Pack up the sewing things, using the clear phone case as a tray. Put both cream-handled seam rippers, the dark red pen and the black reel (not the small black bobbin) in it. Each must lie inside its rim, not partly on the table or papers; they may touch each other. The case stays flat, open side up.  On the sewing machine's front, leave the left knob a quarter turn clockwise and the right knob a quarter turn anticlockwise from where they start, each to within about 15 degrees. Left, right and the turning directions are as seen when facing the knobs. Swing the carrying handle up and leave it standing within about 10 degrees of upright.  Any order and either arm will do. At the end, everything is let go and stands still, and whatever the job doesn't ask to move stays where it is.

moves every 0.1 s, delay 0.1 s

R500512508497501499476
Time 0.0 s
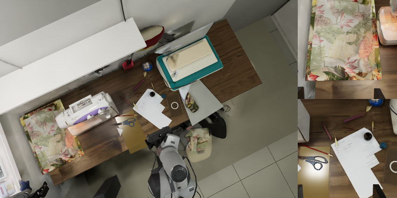C582 R511775242478588542591503541088e560728101 L349778170483590541592499540088e424728040

R500523517494502498476
R500534526492503496479
R500539534491504496489
R500541538490504495500
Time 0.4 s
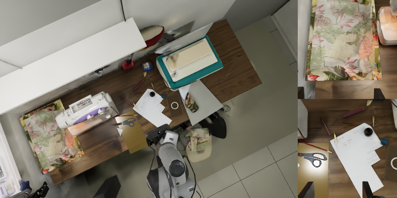C582 R510782245480591537591504540064e558722107 L349778170483590541592499540088e424728040

R501540540490504495500
R502538542490505494500
R502537543490505494500
R502537543489505494500
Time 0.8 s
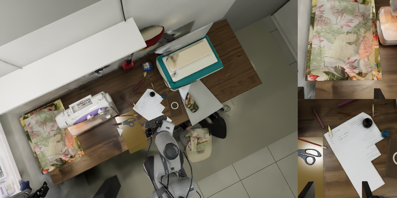C582 R510795253485595527593504537064e552711122 L349778170483590541592499540088e424728040

R502537543489505494500
R502537544489505494500
R501538544489505494500
R500538544489505494500
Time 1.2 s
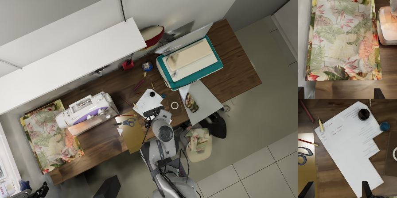C582 R510806261491598516594503534064e545703141 L349778170483590541592499540088e424728040

R500539544489505494500
R499539544489505494500
R498540543489506494500
R498540542491505496500
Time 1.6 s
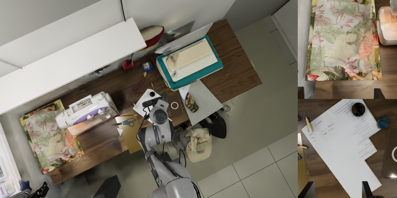C582 R511818271497600506595501530064e537701161 L349778170483590541592499540088e424728040

R497540541493505497500
R497539540496504499500
R497538540498504500500
R496538541500504500500
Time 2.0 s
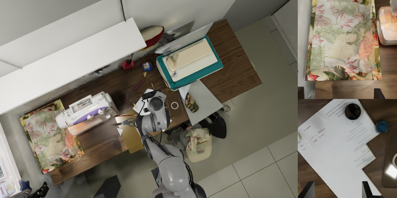C582 R510830279500600500596500527064e531703178 L349778170483590541592499540088e424728040

R497539541500504500500
R497539542501504501500
R497540542501504501500
R498528533
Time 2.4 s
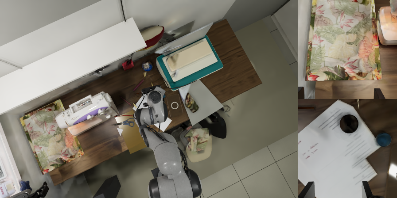C582 R510841288501600499597500524064e527708191 L349778170483590541592499540088e424728040

R499526531
R498522530
R498521529502501502500
R498516524
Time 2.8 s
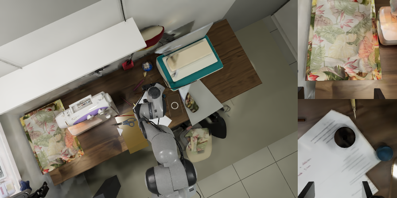C582 R510849294501600499598499522064e524713199 L349778170483590541592499540088e424728040

R498514522
R497512520501501501500
R497511519
R496510518
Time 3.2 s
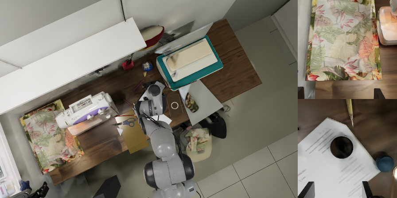C582 R510853297502600499598499521064e522716204 L349778170483590541592499540088e424728040

R497509517
R497508516
R497508516502501502500
R497508515502501502500
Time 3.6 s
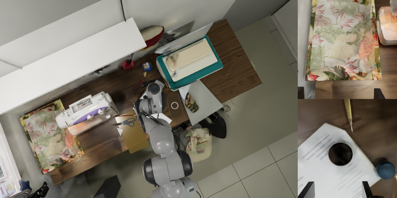C582 R510856299502600498598499521064e521718207 L349778170483590541592499540088e424728040

R497506513502501502500
R497503512
R496501510
R496500510
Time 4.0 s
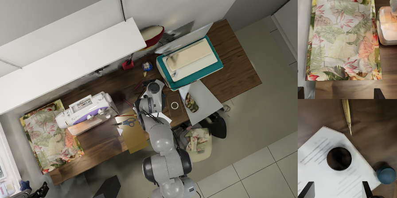C582 R510857301502600498598498520064e521719208 L349778170483590541592499540088e424728040

R496500509
R497500508
R498500507
R499500505
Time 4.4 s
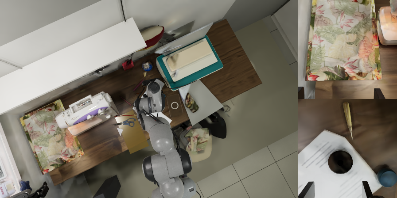C582 R509857302501600500598499519064e521720208 L349778170483590541592499540088e424728040

R500500503
hold
hold
hold
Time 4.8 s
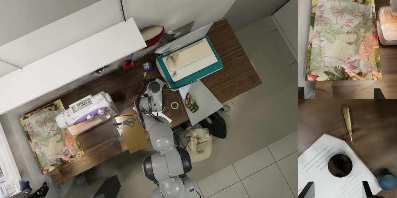C582 R509857303500600500598500520064e521721209 L349778170483590541592499540088e424728040

hold
R499509507
R498519514
R497530516
R498538516
R499534512
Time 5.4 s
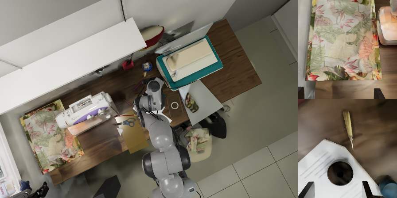C582 R509863306500600500598500520064e520724213 L349778170483590541592499540088e424728040

R499525508
R499513506500500500460
R499503504500500500460
R499499503500500500460
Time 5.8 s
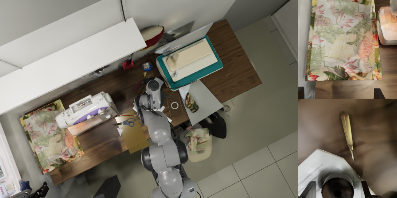C582 R509870308500600500598500520050e519729217 L349778170483590541592499540088e424728040

R500497501500500500460
R500498500500500500460
R500499499500500500460
R500499499500500500460
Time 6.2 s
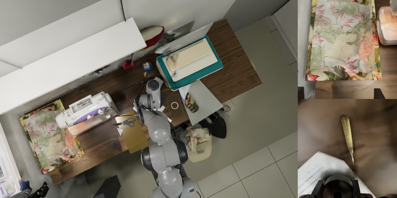C582 R508870308500600500598500520040e519728217 L349778170483590541592499540088e424728040

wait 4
R502482498
R503465496
R511456487
R520452475
R529463461
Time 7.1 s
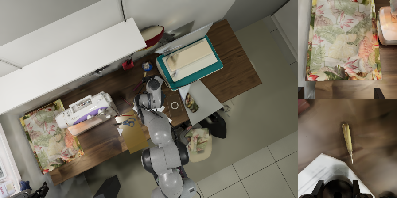C582 R509862310499600502598500520040e521725214 L349778170483590541592499540088e424728040

R534474452
R536483447497499499490
R535487447
R535489450
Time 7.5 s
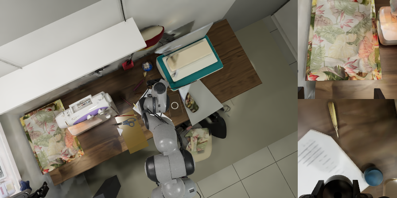C582 R518856299499600500598501519040e525717206 L349778170483590541592499540088e424728040

R535489453
R536491455
R538492457
R540494460
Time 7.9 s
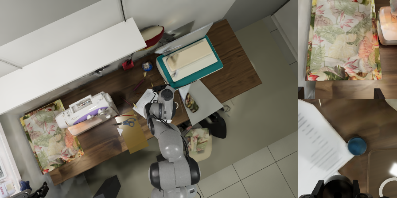C582 R528855288498600499598502519040e529712200 L349778170483590541592499540088e424728040

R541496463
R529496472
R527498477
R525499480
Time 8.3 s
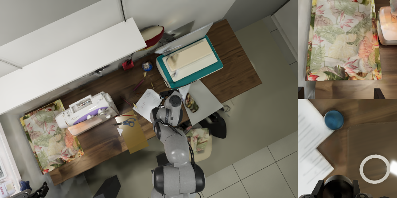C582 R538855281498600499598502519040e532710196 L349778170483590541592499540088e424728040

R525500482
R520500485
R518499487
R515499489
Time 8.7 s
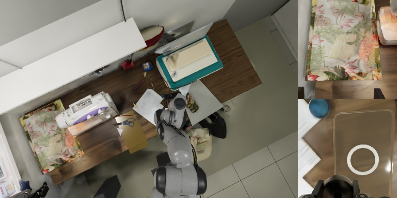C582 R544857278499600499598501519040e534709195 L349778170483590541592499540088e424728040

R514499490
R513499490
R513499491
R512499491
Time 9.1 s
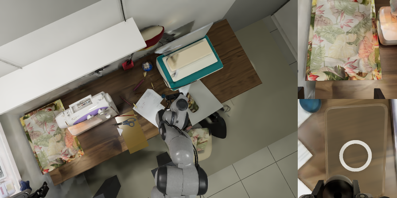C582 R547857277499600499598501520040e535709195 L349778170483590541592499540088e424728040

R512499491
R510499492
R507499493
R505498494
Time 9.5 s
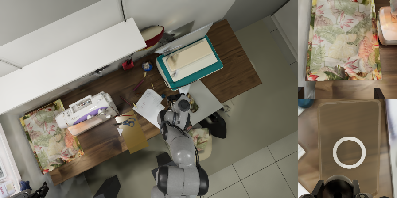C582 R550858276499600499598501520040e536709195 L349778170483590541592499540088e424728040

R503498494
R503498495
R502498495
R502498495
R502498495
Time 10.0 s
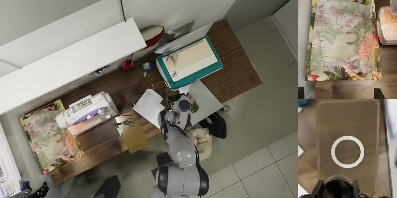C582 R550858276499600499598501520040e536709195 L349778170483590541592499540088e424728040

R501497496
R500497497
R499497499
R499499500
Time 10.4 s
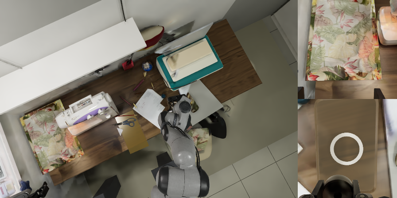C582 R551857275499600500598501520040e536709194 L349778170483590541592499540088e424728040

hold
hold
hold
hold
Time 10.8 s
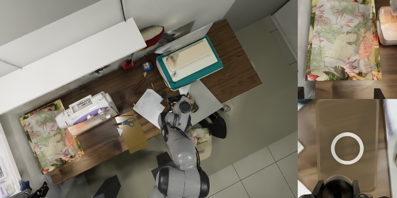C582 R551857274499600500598501521040e536708193 L349778170483590541592499540088e424728040

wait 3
R500509501
R500517501
R499525501
R498531502
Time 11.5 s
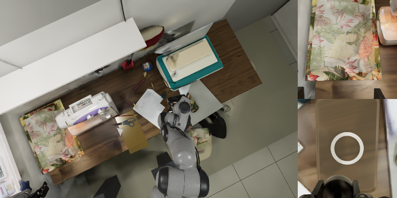C582 R551859274500600500598500521040e536709195 L349778170483590541592499540088e424728040

R497529503
R497525503
R497519505
R498514506
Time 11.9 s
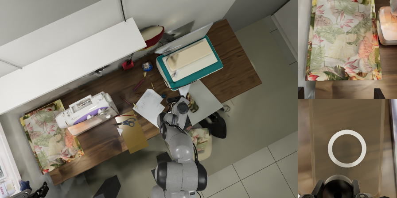C582 R551866273501600500598499520040e535712199 L349778170483590541592499540088e424728040

R498510506
R499508507
R499506507500500502514
R499505507500500502510
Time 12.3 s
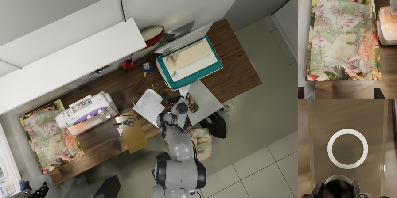C582 R551867273501600500598499520040e535713200 L349778170483590541592499540088e424728040

R499504507500500502510
R499503507
R496485507
R493468506
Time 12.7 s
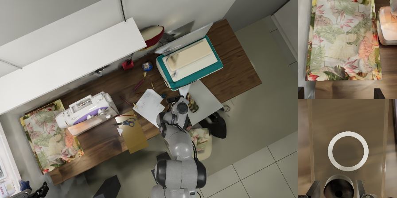C582 R550867274501600500598499520050e535712200 L349778170483590541592499540088e424728040

R479463505500498501486
R467461503499496501486
R456469502498495500489
R451479501497495500500
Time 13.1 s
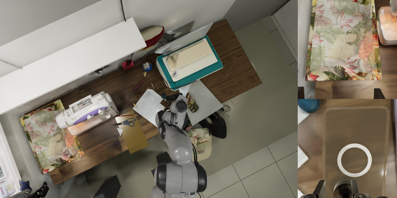C582 R544859278499600502597500525036e533710197 L349778170483590541592499540088e424728040

R451486502497495499500
R452490502497495499500
R454491503497495499500
R455492504497495499500
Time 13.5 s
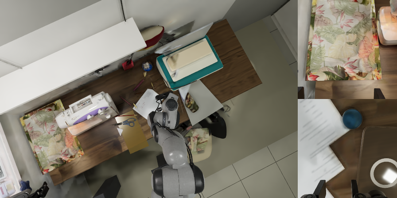C582 R528856280499600502595501531036e530709194 L349778170483590541592499540088e424728040

R456492505497494499500
R456494506497494498500
R456496507497494498500
R456498508497494498500
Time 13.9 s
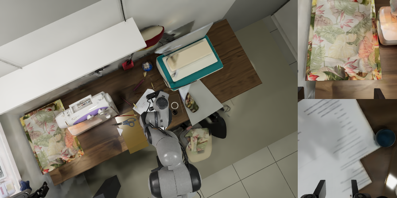C582 R514853283498600502592501539036e527710195 L349778170483590541592499540088e424728040

R456500508497493497500
R457501509497493497500
R457502509497493497500
R456503509497494497500
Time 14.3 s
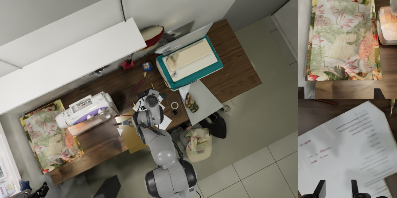C582 R500853285497600502588501547036e523711197 L349778170483590541592499540088e424728040

R456504510498495497500
R456505510498496497500
R457506510498496497500
R457507510497496497500
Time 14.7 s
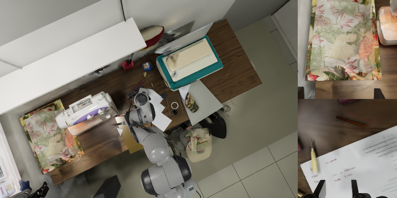C582 R485854288497600502585501553036e518714200 L349778170483590541592499540088e424728040

R471505508497498497500
R474506508497498497500
R477506507498498496500
R477505507498498496500
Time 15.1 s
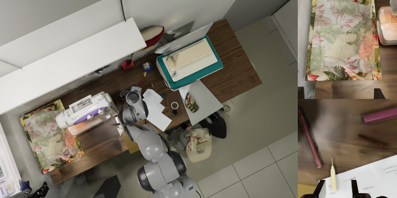C582 R475855291497600502583502556036e514718203 L349778170483590541592499540088e424728040

R483504504498499497500
R485504504498500497500
R489503503498500497500
R490503503498500496500
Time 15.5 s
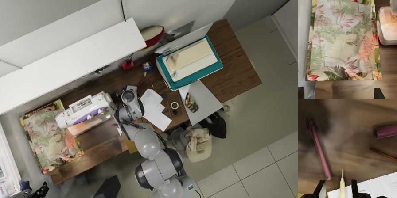C582 R469857292497600502581502558036e512720205 L349778170483590541592499540088e424728040

R490503502498500496500
R491502501498500496500
R492502501498500497500
R493502501498500497500
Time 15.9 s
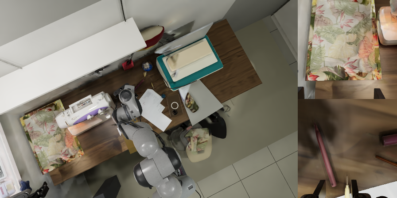C582 R466858293497600501580502560036e510722206 L349778170483590541592499540088e424728040

R493502501498500497500
R496501500498501497500
R498501500498501496500
R501500499498501496500
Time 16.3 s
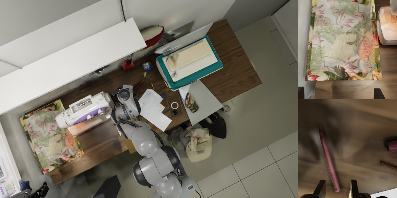C582 R464858293497600501580502560036e510723207 L349778170483590541592499540088e424728040

R502499499498501496500
R502499499499501497500
R502499498499502497500
R502499499499501497500
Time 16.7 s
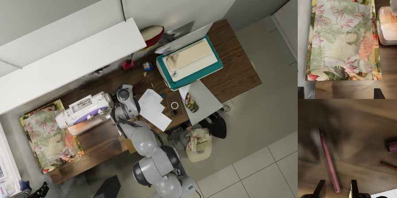C582 R464858293498600501580501560036e509723207 L349778170483590541592499540088e424728040

hold
hold
hold
hold
